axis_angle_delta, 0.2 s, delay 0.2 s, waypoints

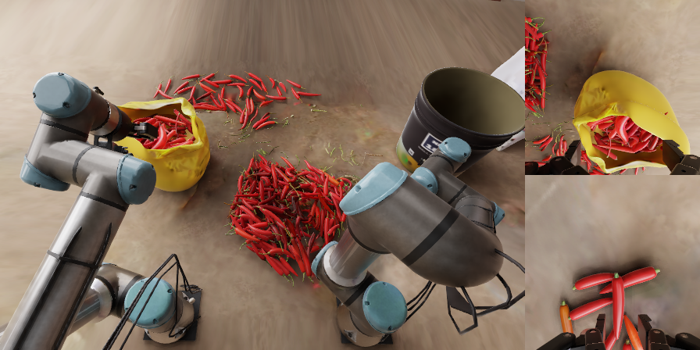R 368 -504 107, 0 0 -100, -56 83 0, 38. L 371 367 422, 48 0 -88, 0 100 0, 87. Camera -157 36 1031, 56 -2 -83, 1 -100 3

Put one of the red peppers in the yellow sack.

right position: 0.0 -0.1 -4.5; rotation: -0.14 -0.06 0.99 0.1; gripper: 3.0
